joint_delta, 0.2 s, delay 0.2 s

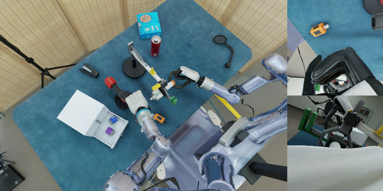R joints 25 -106 14 -89 96 -70 -174, 376 -38 163, 8 100 -5, 93 -6 37, 25, tips -22 95 112, -42 114 138, -31 76 72, -48 78 65, -63 79 55. L joints -64 -62 -15 -125 4 55 44, 383 127 161, -19 -52 -83, 98 -19 -11, 60, tips 13 86 126, 31 133 142, 29 79 84, 44 75 72, 59 76 62. Camera 242 261 920, 22 -19 -96, -65 -76 0

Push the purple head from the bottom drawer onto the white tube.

R500500500500500500500475t500500501i500500500 L417633595647459097657494t500501499i500498500m500500500
